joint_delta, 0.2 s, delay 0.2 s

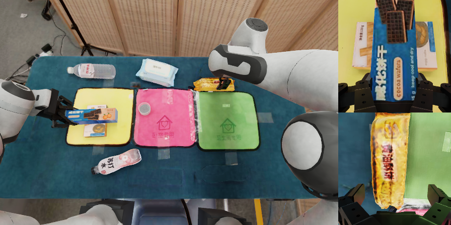R joints -15 32 20 -108 -5 138 44, 638 -186 90, 1 13 -99, -99 -12 -2, 85. L joints 16 13 17 -137 -40 129 101, 403 423 75, 7 -48 -87, -99 -15 0, 45. Camera 153 -4 850, 37 3 -93, 9 -100 0

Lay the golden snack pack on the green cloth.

R503530499538499475496501 L492497507498502500497460
